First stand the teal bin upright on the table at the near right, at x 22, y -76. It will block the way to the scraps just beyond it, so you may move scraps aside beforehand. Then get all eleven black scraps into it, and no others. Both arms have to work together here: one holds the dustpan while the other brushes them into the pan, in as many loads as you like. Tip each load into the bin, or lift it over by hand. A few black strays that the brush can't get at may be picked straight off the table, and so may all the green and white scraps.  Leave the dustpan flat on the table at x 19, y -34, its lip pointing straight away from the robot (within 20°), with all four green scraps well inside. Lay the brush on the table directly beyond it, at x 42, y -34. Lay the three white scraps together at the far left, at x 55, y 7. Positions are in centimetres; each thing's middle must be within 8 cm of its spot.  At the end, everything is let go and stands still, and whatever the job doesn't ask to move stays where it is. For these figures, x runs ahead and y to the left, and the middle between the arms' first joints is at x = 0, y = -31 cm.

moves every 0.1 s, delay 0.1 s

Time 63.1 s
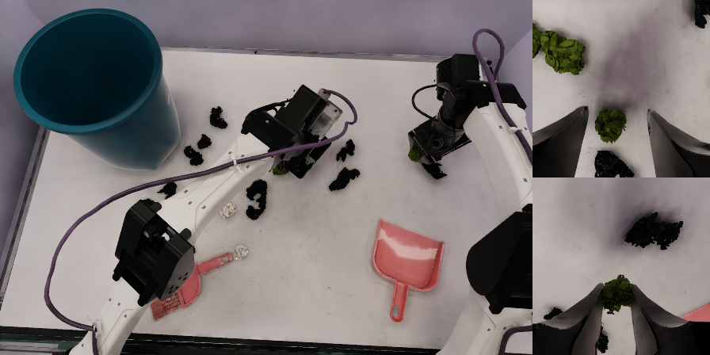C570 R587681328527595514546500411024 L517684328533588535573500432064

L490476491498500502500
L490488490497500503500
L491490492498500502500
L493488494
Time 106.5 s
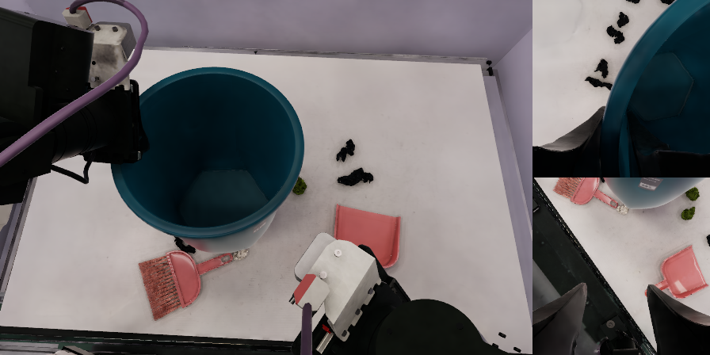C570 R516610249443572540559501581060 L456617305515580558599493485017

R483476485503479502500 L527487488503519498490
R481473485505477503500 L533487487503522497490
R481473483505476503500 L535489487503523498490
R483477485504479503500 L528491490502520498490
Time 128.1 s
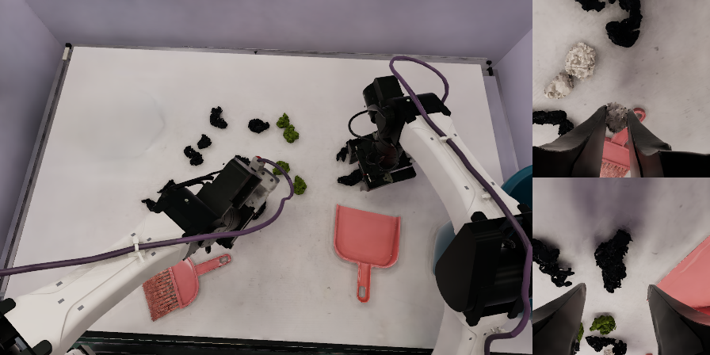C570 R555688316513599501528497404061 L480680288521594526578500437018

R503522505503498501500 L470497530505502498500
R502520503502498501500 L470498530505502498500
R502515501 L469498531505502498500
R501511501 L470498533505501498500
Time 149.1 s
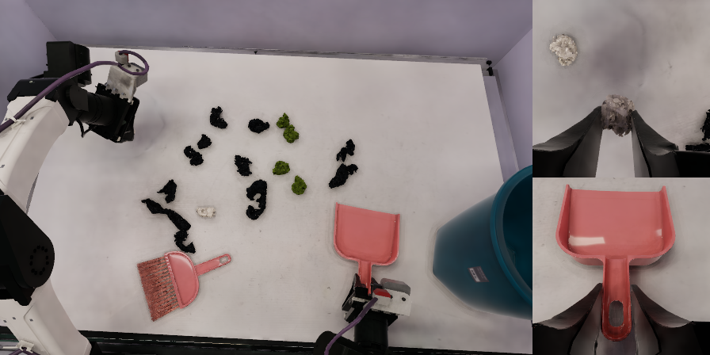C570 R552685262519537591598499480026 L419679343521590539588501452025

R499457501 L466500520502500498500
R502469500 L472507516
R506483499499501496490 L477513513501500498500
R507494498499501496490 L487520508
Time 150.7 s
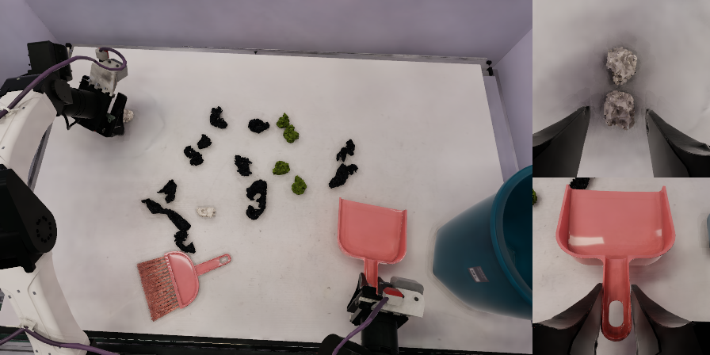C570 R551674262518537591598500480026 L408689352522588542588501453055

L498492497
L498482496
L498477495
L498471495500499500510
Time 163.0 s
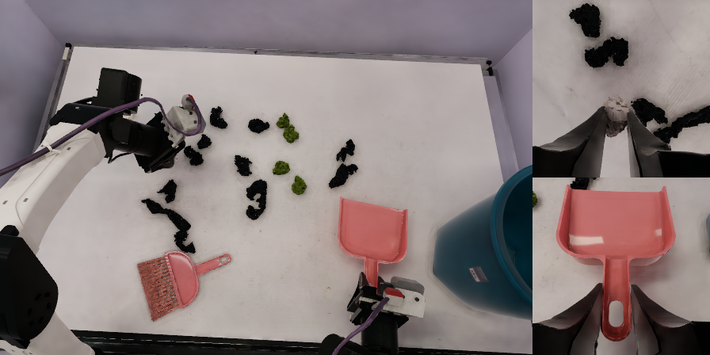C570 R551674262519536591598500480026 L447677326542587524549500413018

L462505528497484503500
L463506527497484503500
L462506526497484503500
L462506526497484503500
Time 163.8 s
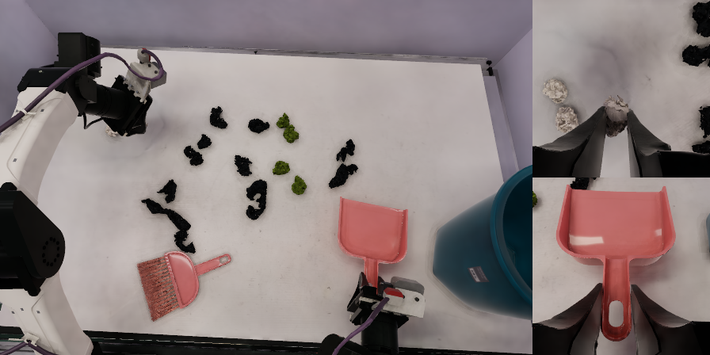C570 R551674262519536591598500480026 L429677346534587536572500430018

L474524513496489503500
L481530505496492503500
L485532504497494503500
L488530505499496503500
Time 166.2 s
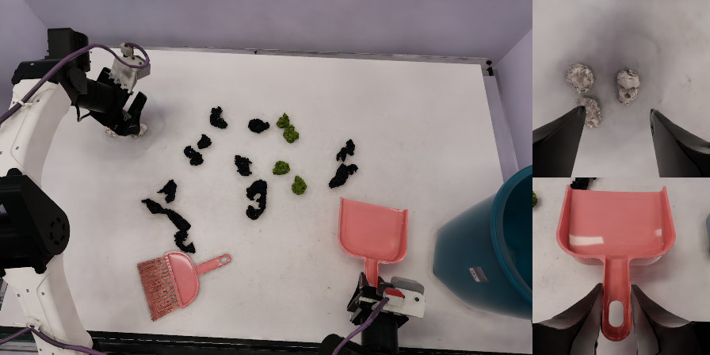C570 R551674262519536591598500480026 L420682349527590534580499439065

L503481499503501500500
L503481501504501500500
L502481503505501500500
L502486503504501500500
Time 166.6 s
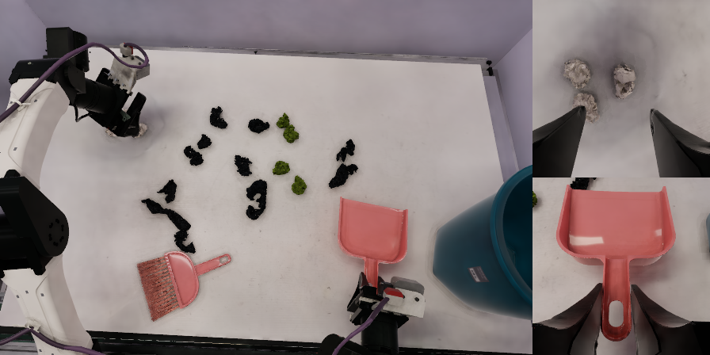C570 R551674262519536591598500480026 L420679348527590535579499439065

L502495502
L502503501
L501507500
L501506500
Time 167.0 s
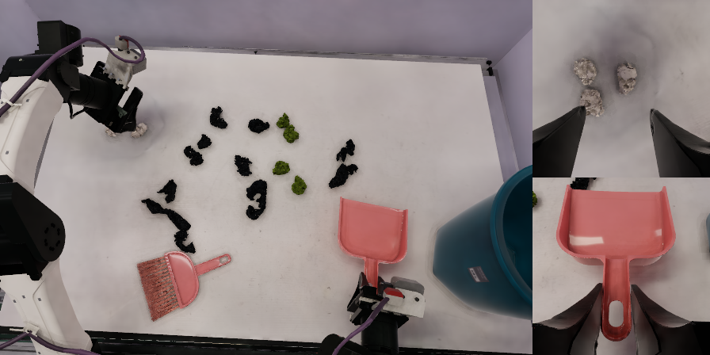C570 R551674262519536591598500480026 L420676349527589537579501439065

L501506500
L501506500
L501506500
L501506500
L501506500
L500506500
L500506499
L500506499
L506506497497501500500
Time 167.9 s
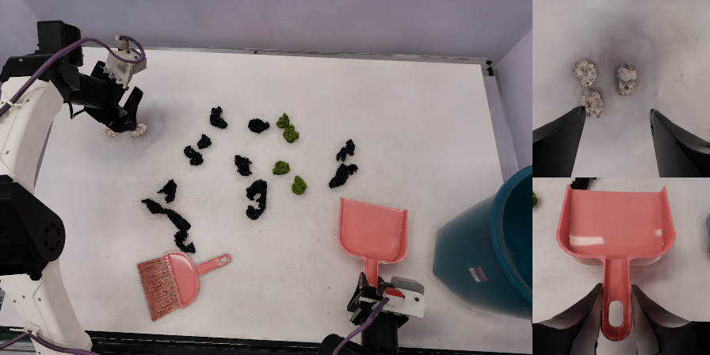C570 R551674262519536591598500480026 L421676349527589537579501439065

L522508490494503501500
L545511477490506502500
L572515459484509504500
L592516438479512508500
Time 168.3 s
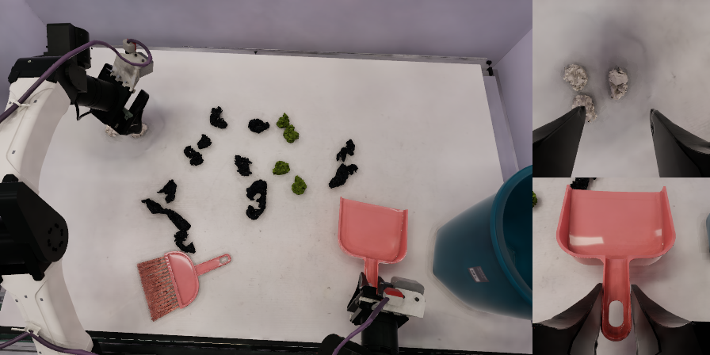C570 R551674262519536591598500480026 L429681345529591529575497434065

L598505422478513513500
L590493409480513517500
L575484399482513521500
L557483392484513525500
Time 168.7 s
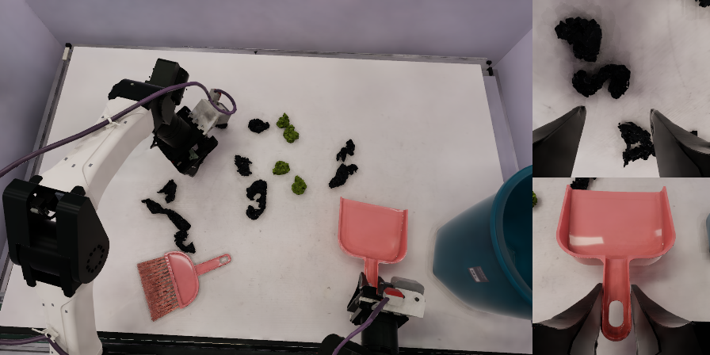C570 R551674262519536591598500480026 L463687318521598502560489420065

L539483390486513528500
L522484395489513530500
L507482406492512529500
L494480423496510527500
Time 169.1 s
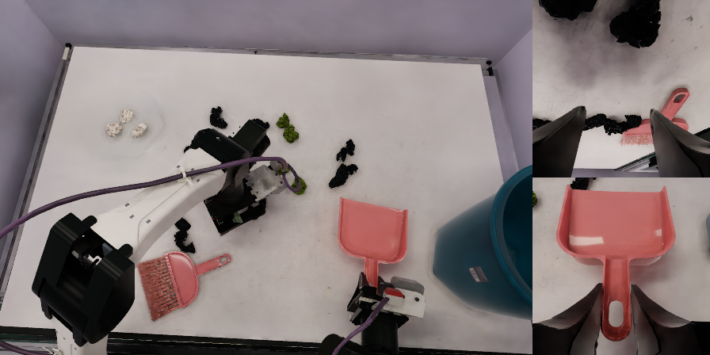C570 R551674262519536591598500480026 L477686284496599488543491410065

L487479442499507523500
L483479462501504518500
L483481480502501512500
L484483491503499509500
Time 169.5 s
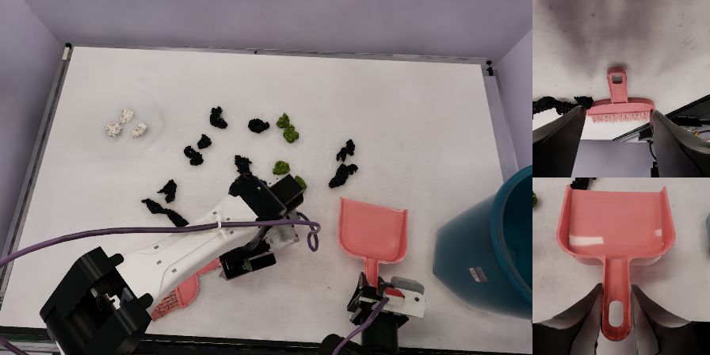C570 R551674262519536591598500480026 L477685270480597487536495407065

L485484496503498507500
L487485497502498506500
L487485496502499506500
L488485496501499506500
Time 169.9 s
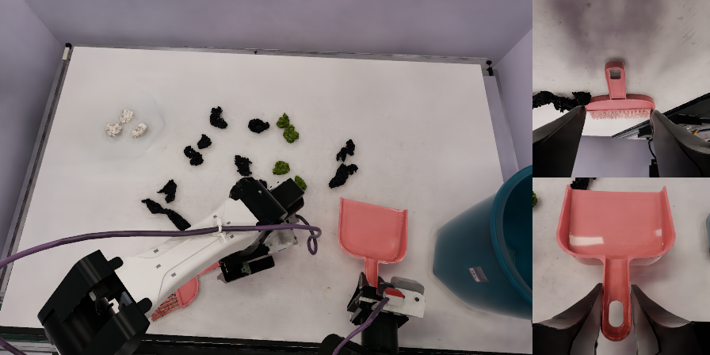C570 R551674262519536591598500480026 L476684270479597488537497407065

L489487496501499505500
L492491496500499504500
L496495498
L498499499
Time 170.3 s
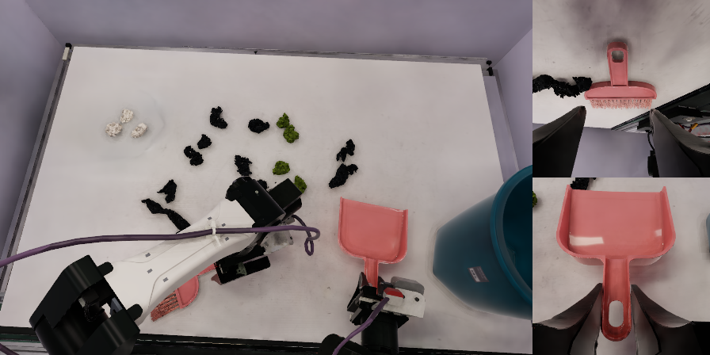C570 R551674262519536591598500480026 L473681269475596489538499407065

hold
L502501501
L503501501
L503501501
L503501501
L503501501
L503501501
L502501501
L502501501
L502502501
L502502501
L501502501
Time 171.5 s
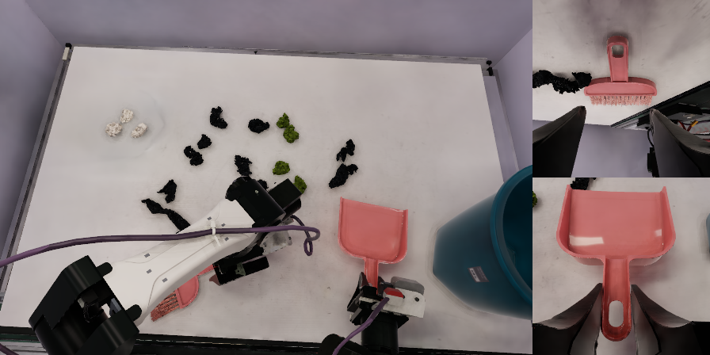C570 R551674262519536591598500480026 L473680269474596489538500407065

L501502500
L501502500
L500514500500500500485
L499526500500500500485
L497534500500500500489
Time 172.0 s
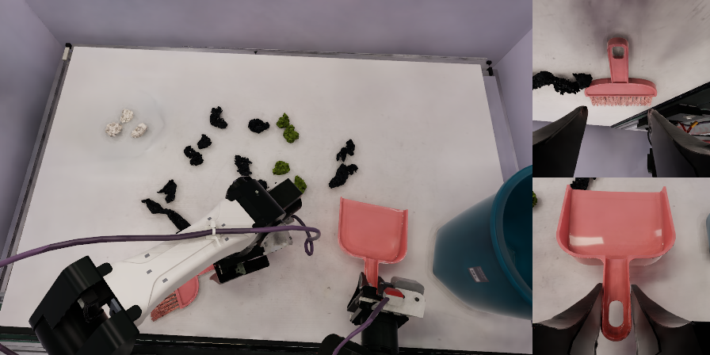C570 R551674262519536591598500480026 L474681269476597490538500407050

L495538497
L496535498
L498531500
L498525500
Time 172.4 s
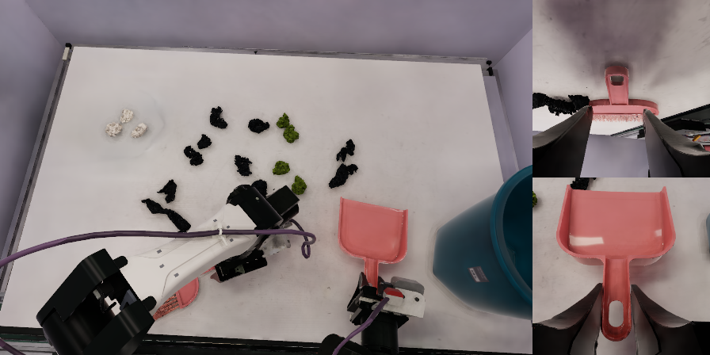C570 R551674262519536591598500480026 L473690269475596490538500407050

L497522499
L495519497
L495518497
L494515496
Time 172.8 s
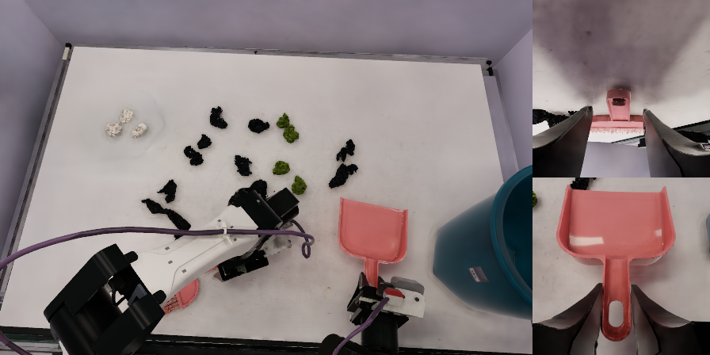C570 R551674262519536591598500480026 L474693270476597491538500407050

L494512496498500502500
L493510495498500503500
L493509495498500503500
L493509495498500503460
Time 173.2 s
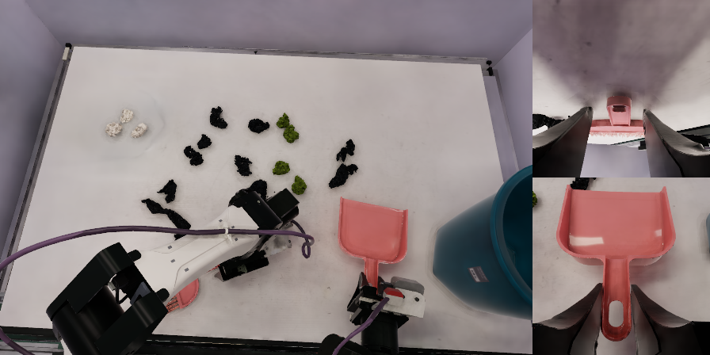C570 R551674262519536591598500480026 L474694270477597491538501407050

L493509495498500503460
L494509495498500502462
L496509496498500501479
L496509496497500501479
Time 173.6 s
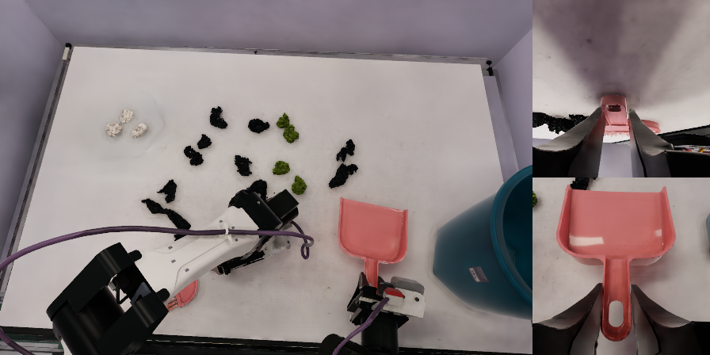C570 R551674262519536591598500480026 L473694270475596492537502407021

L496509496497499501479
L496490495
L496472495
L496454495
L497437497
L498425499
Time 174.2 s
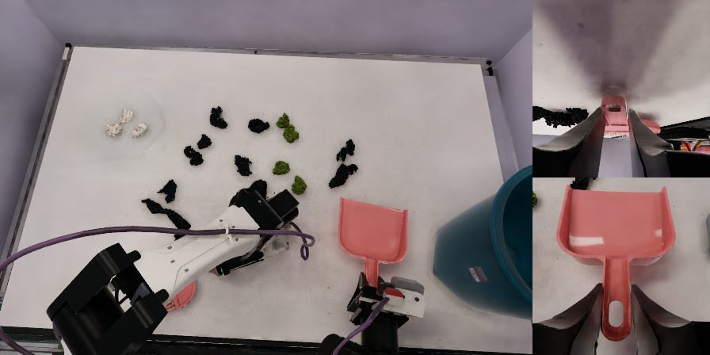C570 R551674262519536591598500480026 L473690269473596489537500407021

L496419497
L492435494
L490454492
L489471491
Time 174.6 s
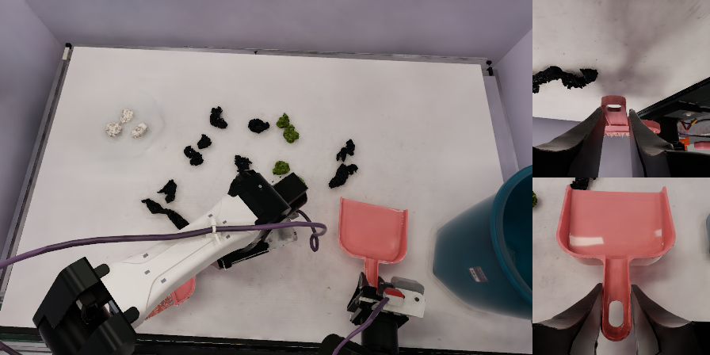C570 R551674262519536591598500480026 L475675270475596491538501407021

L491479493
L494481496
L496481498
L497482499
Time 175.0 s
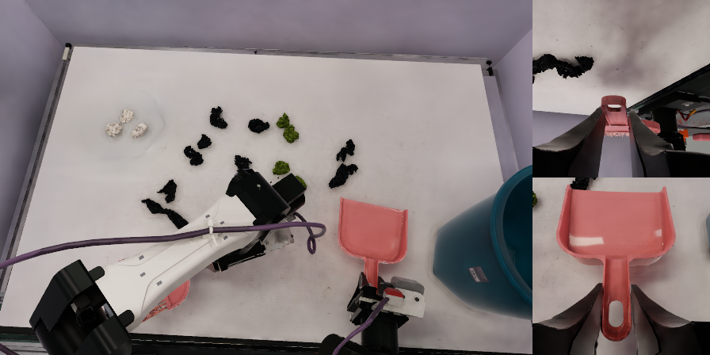C570 R551674262519536591598500480026 L473673269472595488538499407021

L498485500502500498490
L499491500
L499498500
L500503501
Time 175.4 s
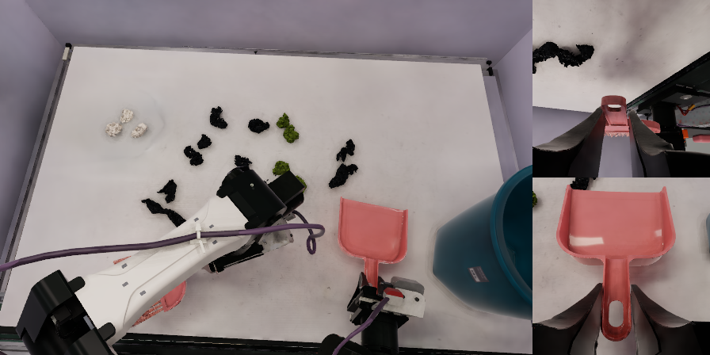C570 R551674262519536591598500480026 L472668268474596490538500407021

L501504502
L501504502
L501504502
L501504501
L501504501
L501504501
L501504502
L501504501
L511499511505497495490
L521493521511493491490
L530487529516490487490
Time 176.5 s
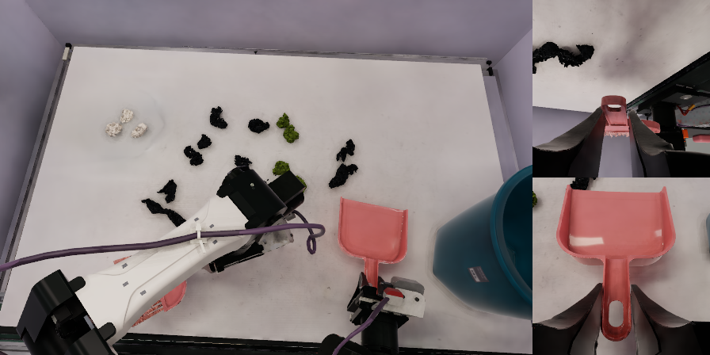C570 R551674262519536591598500480026 L474668270477597492538501407021

L534484533519487485490
L534485533520485485490
L533485534520484485490
L534484536521483485490
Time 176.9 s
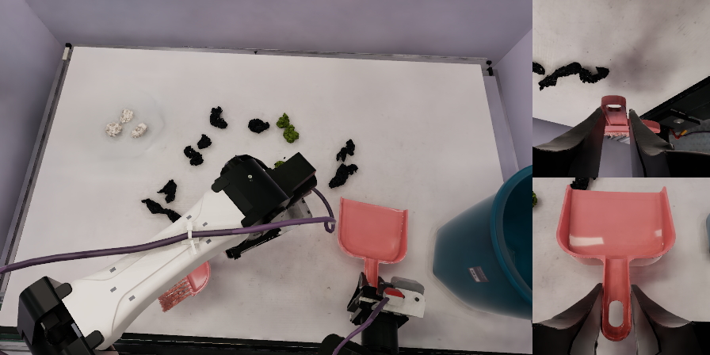C570 R551674262519536591598500480026 L485663278492600506548509413021

L535483537522483484490
L536482538522483483490
L537482540522484483490
L537479541523483482490
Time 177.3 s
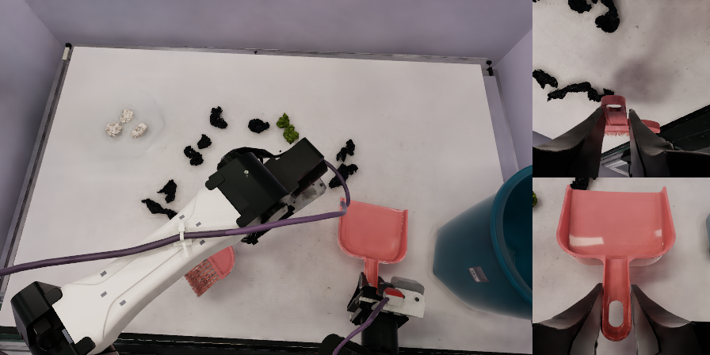C570 R551674262519536591598500480026 L493659286504597522560515422021

L540478542524483482490
L541478542524483481490
L543477541524484481490
L544476542525484480490
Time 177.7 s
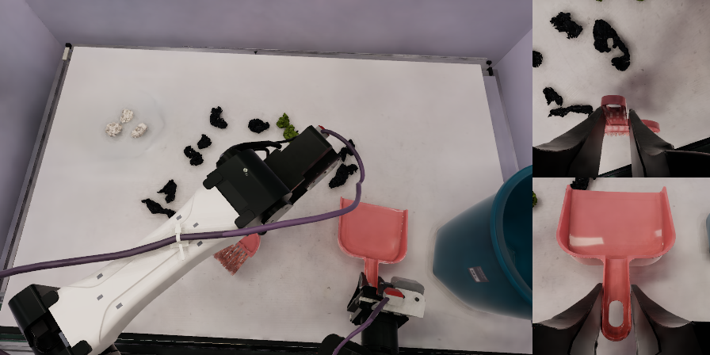C570 R551674262519536591598500480026 L502655295513591540572519434021

L544474542525484480490
L544472543526484479490
L545469544526484479490
L545467544527484478490
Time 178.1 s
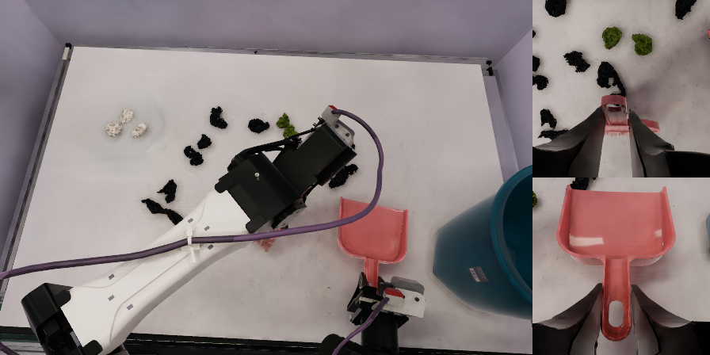C570 R551674262519536591598500480026 L512651304519580557582519446021

L544465544527483477490
L543466543527484477490
L543465544527484477490
R488499503499499500490 L543466545528486478490
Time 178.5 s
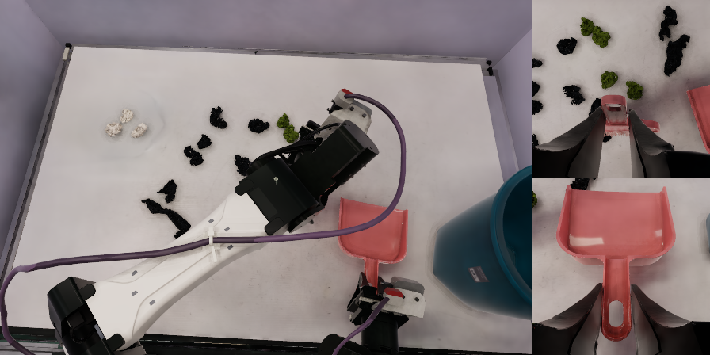C570 R551674262519536591598500480026 L522648314522565573590516459021

R475498505 L542468545529487479490
R464497508498498501490 L541470544529488480490
R454494510498498503490 L540469544530489480490
R463493508499498506490 L531468533524492483490
